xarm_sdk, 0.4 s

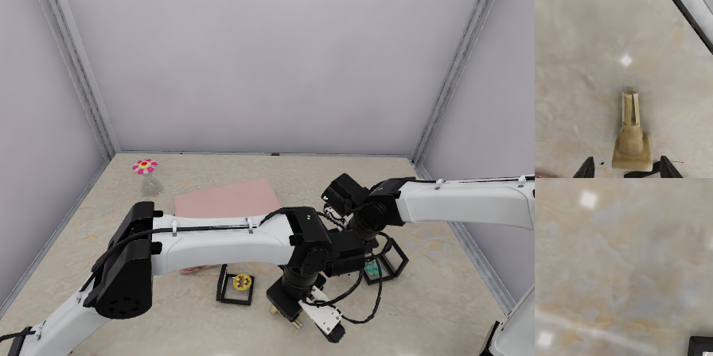R 266 -176 61, 29 9 -95, 33 -94 1, 41. L 133 -50 63, 12 2 -99, -70 71 -7, 47. Camera -170 11 650, 77 -1 -64, 0 -100 2
right.set_servo_cartesian([265.8, -175.7, 60.6, 179.7, -17.6, 19.3])
right.set_gripper_position(363)
left.set_servo_cartesian([133.3, -50.1, 63.5, -176.1, 5.5, -135.3])
left.set_gripper_position(417)

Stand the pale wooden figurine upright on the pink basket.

right.set_servo_cartesian([265.7, -175.6, 60.6, 179.7, -17.6, 19.3])
right.set_gripper_position(368)
left.set_servo_cartesian([134.4, -50.2, 30.8, -179.1, 0.9, -135.2])
left.set_gripper_position(403)
